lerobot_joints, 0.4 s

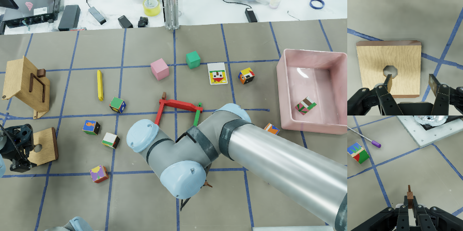R joints 128 -76 111 -97 -104 -202, 263 -81 91, -24 -48 -85, -90 44 0, 11. L joints -49 -94 -135 -40 90 113, 375 523 45, 0 0 -100, -95 -32 0, 71. Camera 177 -20 801, 41 3 -91, -2 -100 -4
{"right_j1.pos": 127.5, "right_j2.pos": -75.5, "right_j3.pos": 111.2, "right_j4.pos": -97.1, "right_j5.pos": -104.1, "right_j6.pos": -202.2, "right_grip.pos": 13, "left_j1.pos": -49.0, "left_j2.pos": -93.8, "left_j3.pos": -135.4, "left_j4.pos": -40.4, "left_j5.pos": 89.6, "left_j6.pos": 112.6, "left_grip.pos": 81}

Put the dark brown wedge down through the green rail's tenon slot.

{"right_j1.pos": 124.0, "right_j2.pos": -74.5, "right_j3.pos": 110.9, "right_j4.pos": -106.2, "right_j5.pos": -103.7, "right_j6.pos": -193.0, "right_grip.pos": 0, "left_j1.pos": -49.0, "left_j2.pos": -93.8, "left_j3.pos": -135.4, "left_j4.pos": -40.4, "left_j5.pos": 89.6, "left_j6.pos": 112.6, "left_grip.pos": 81}
